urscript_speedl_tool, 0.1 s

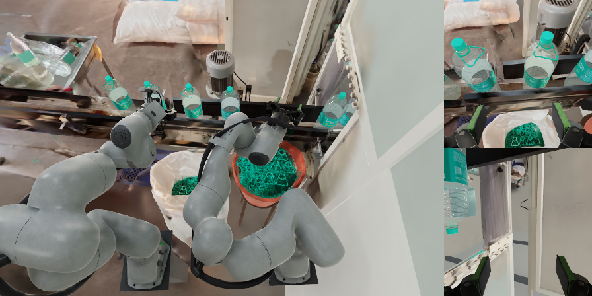R 277 825 702, 47 16 87, -88 2 47, 87. L -258 830 677, 15 59 80, 98 -1 -17, 88. Camera 1182, -1 86 50, 100 1 0

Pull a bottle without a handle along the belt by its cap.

speedl(in_tool([-0.012, -0.123, 0.067, 0.39, 0.02, 0.11]), a=5) # right
rq_move(0) # right
speedl(in_tool([0.001, 0.002, -0.004, 0.00, 0.00, 0.00]), a=5) # left
rq_move(0) # left
